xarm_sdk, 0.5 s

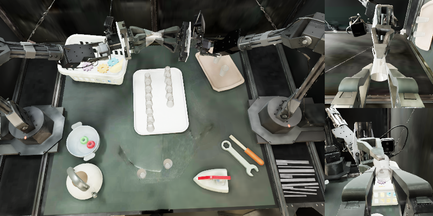R 244 -17 255, 15 97 17, 99 -15 1, 26. L 243 12 255, 32 -95 0, 0 0 -100, 32. Camera -295 -3 842, 41 -2 -91, -5 -100 0
right.set_servo_cartesian([243.6, -17.1, 254.8, 2.0, -80.0, -100.6])
right.set_gripper_position(359)
left.set_servo_cartesian([242.5, 11.9, 255.3, -90.0, 0.0, -161.1])
left.set_gripper_position(449)

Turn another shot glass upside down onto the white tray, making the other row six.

right.set_servo_cartesian([242.9, -17.4, 254.8, 2.0, -80.1, -100.6])
right.set_gripper_position(280)
left.set_gripper_position(725)
